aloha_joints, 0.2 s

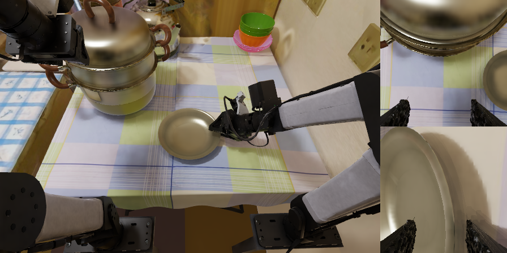R joints 13 92 34 2 -36 29, 295 -60 32, 30 67 -68, 4 -72 -69, 46. L joints 11 78 100 -84 7 10, 281 271 313, 48 -1 -88, 0 -100 1, 55. Camera -71 39 558, 59 -2 -81, -2 -100 1
[0.198, 1.356, 1.744, -1.461, 0.114, 0.168, 0.58, 0.229, 1.600, 0.590, 0.028, -0.634, 0.513, 0.49]

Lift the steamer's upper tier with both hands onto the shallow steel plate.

[0.198, 1.356, 1.744, -1.461, 0.114, 0.168, 0.54, 0.144, 1.523, 0.626, -0.151, -0.695, 0.416, 0.53]
